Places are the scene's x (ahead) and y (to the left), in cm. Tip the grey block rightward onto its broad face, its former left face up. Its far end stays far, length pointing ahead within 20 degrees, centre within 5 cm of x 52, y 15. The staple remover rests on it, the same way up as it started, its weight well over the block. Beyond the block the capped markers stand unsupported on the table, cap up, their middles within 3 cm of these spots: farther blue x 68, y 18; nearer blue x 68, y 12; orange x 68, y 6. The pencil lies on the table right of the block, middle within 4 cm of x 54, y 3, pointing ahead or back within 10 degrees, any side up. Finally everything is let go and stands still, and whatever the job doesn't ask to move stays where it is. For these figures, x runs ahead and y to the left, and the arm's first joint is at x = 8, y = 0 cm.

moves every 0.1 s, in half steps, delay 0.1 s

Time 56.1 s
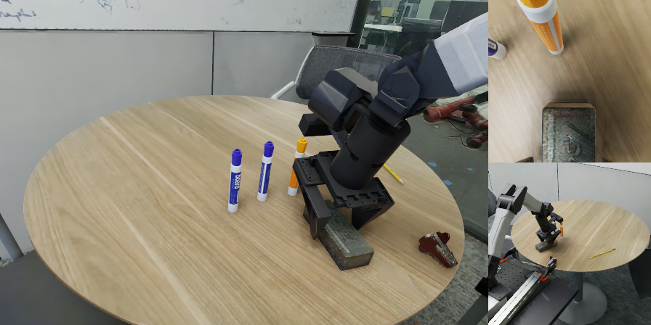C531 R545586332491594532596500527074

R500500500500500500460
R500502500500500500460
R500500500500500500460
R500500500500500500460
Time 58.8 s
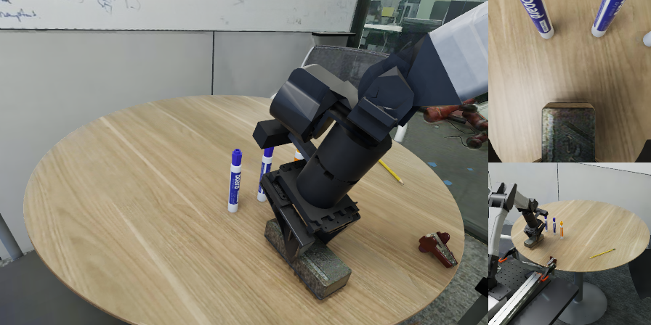C531 R529583319481593531586501551046

R521516491495498495490
R519516491495498495490
R513510497
R508504500
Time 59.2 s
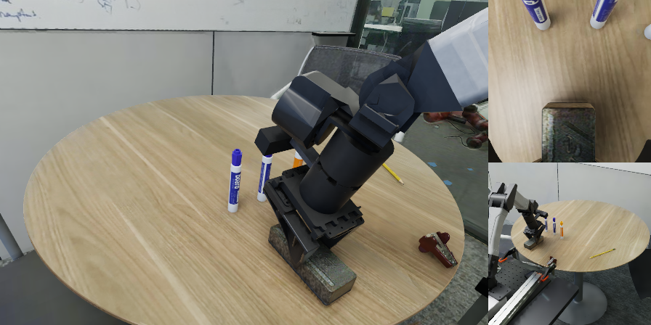C531 R531585318482594530586500552046

R504502499
hold
hold
hold
R501500498500500500529
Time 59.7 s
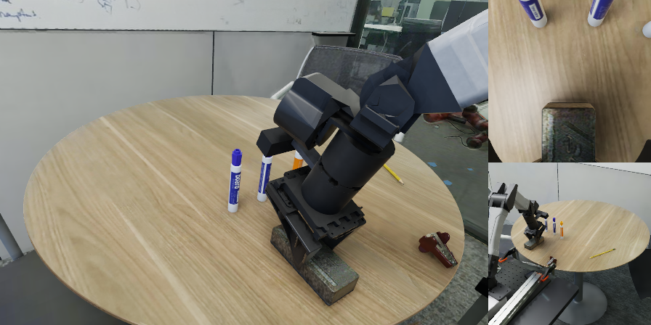C531 R532585318483594529586500552046

R501500498500500500529
R500500500500500500528
R498498501500500500507
hold
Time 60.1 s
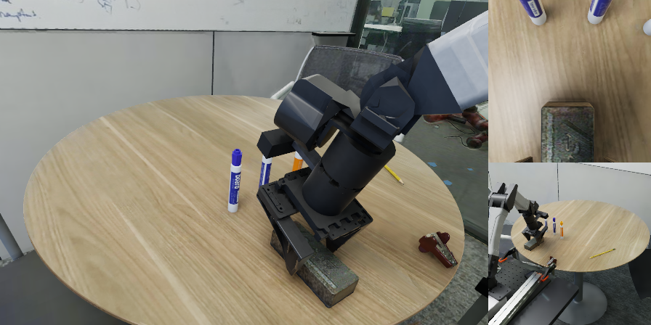C531 R532585317483594529586499552075

R498498501
R495498503
R495498503
R495498503
R492484506503500503500
R487468509507500506500
R478430519513500514500
R471392525517500521500
R487372532517502521500
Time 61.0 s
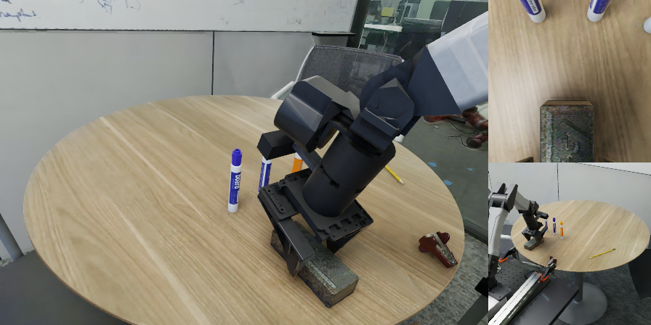C531 R532584318483594529586500552074

R507364535513504520500
R567390534500510508500
R618424529486514496500
R650450527480516491500
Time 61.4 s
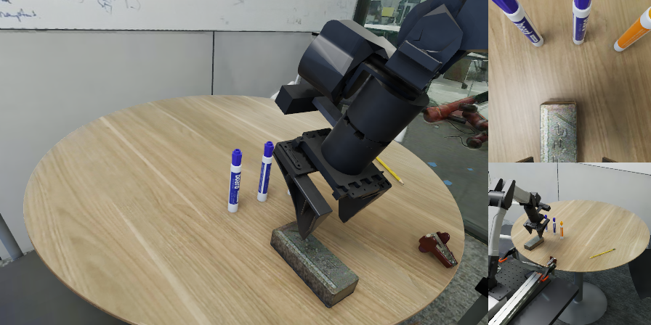C531 R540570322482594528588502547074

R655462522480514489500
R645462515484510492500
R636458511487508495500
R620458509489506495500
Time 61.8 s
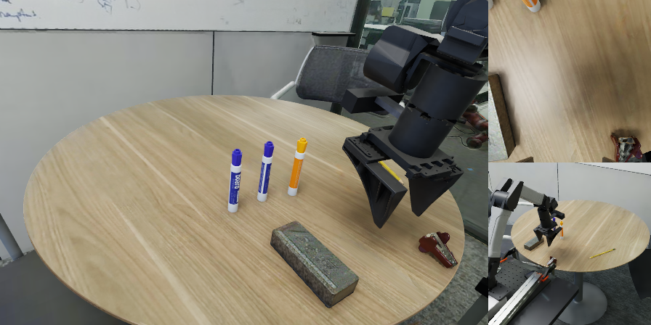C531 R568569324495599513593500536074

R611460511491506496500
R576470510
R547478510502500501500
R519486505
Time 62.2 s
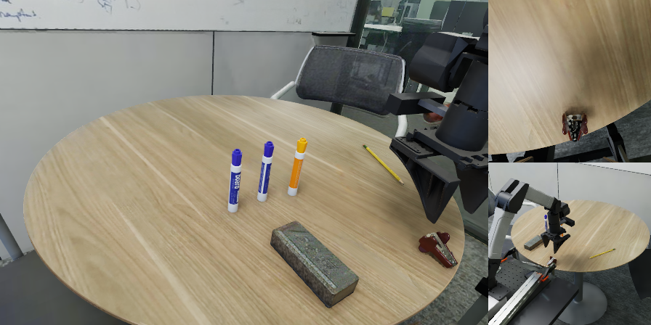C531 R584568325499600506595499531074

R507492504505498503500
R501496502505498503500
R497500503505498503500
R499496502
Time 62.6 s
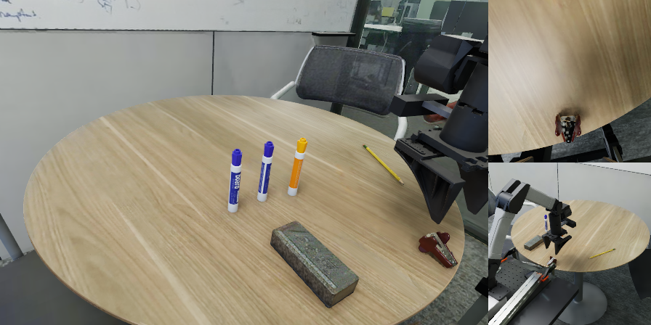C531 R584569326499600506595499532074

R500496500
R501494498
R500494500
R500494500
R500494500
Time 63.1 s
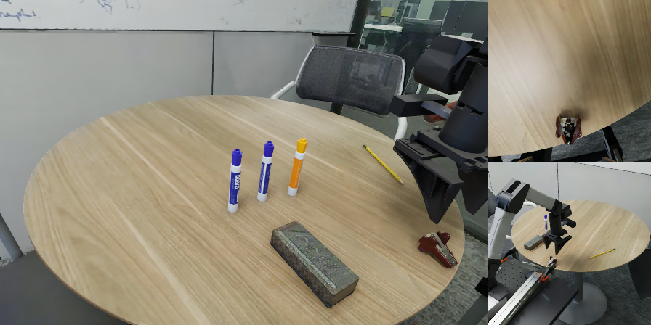C531 R584569326498600507595499532074

R500492500
R500490500
R499490502
R499488504
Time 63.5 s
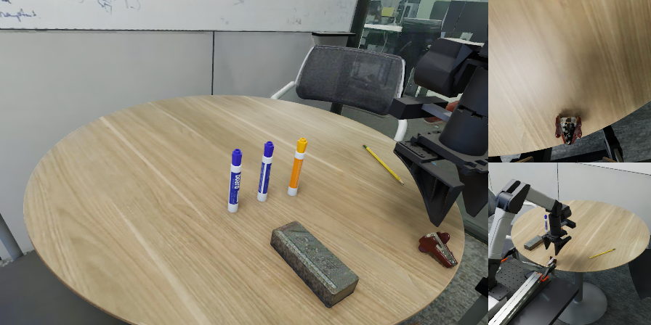C531 R584570325498600506595499533074

R498486506
R498488506
R499492504
hold
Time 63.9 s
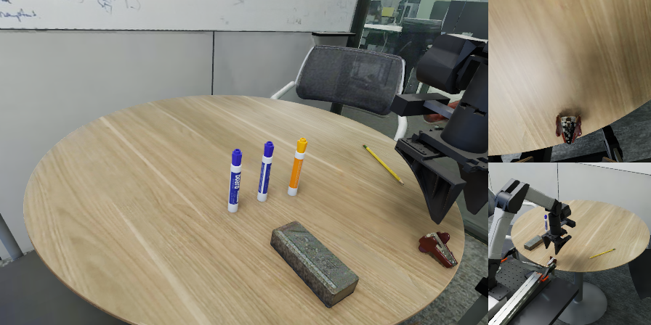C531 R584569326498600508594500533074

hold
hold
R499510502
R499520502501498498500
R500544500499496498500
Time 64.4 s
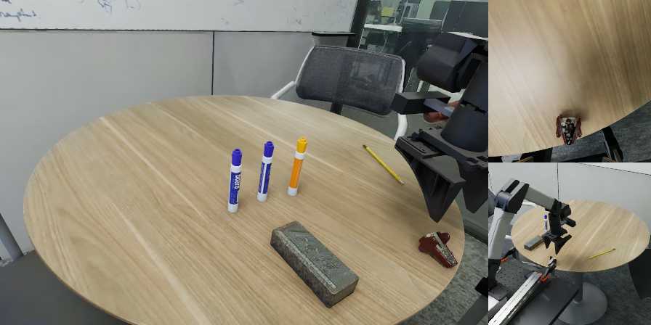C531 R584569327497599510594500533074

R503568495495494497500
R505584489493496496500
R507596483487496495500
R509594475484498492500
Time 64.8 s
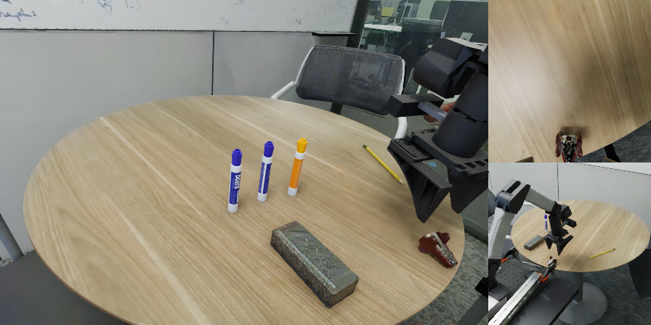C531 R583575330495599514594500535074

R509584475485498494500
R508566477487500495500
R508554479489500495500
R508546479489500495500
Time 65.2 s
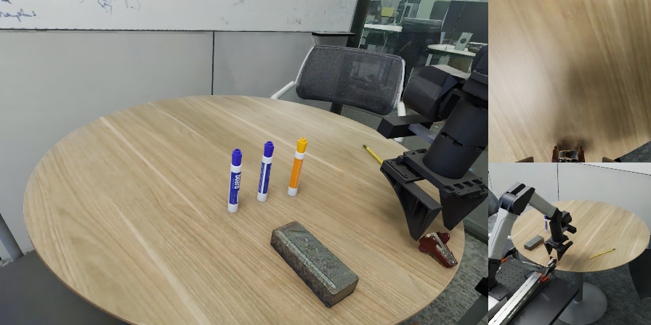C531 R583581330495599513594500535074

R508542477489500495500
R508540477487500495500
R508540477487500495500
R508540479487500495500
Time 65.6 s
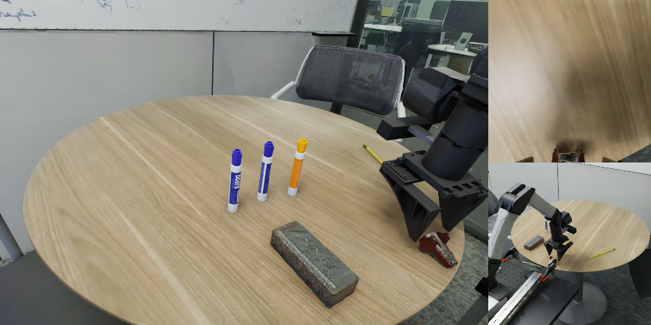C531 R583582329495599513594500535074

R508538479489500495500
R505530483491500496500
R503514490
R501506496
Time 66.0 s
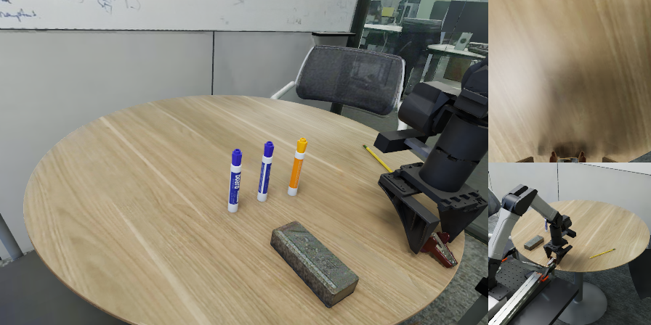C531 R584586327497600508594500535074

hold
hold
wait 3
R501500498500500500460
R501500498500500500460
